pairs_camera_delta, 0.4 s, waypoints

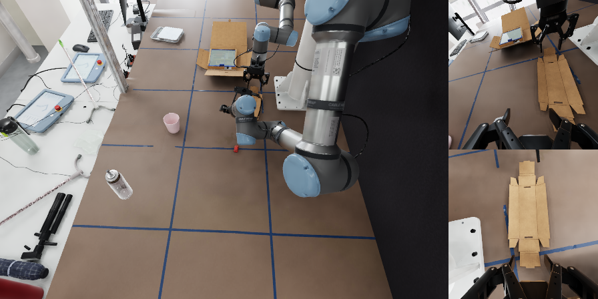R 170 -345 1442, -4 70 71, -98 -18 13, 69. L 45 -182 1295, -13 -3 99, 96 25 13, 87. Camera 1020, -1 -57 -82

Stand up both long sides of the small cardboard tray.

R: position x=+0 y=+4 z=+8 rotation rx=+0.3 ry=+0.1 rz=+0.0 grip=+1 | L: position x=+0 y=+0 z=+0 rotation rx=+0.2 ry=+0.0 rz=-0.1 grip=-1
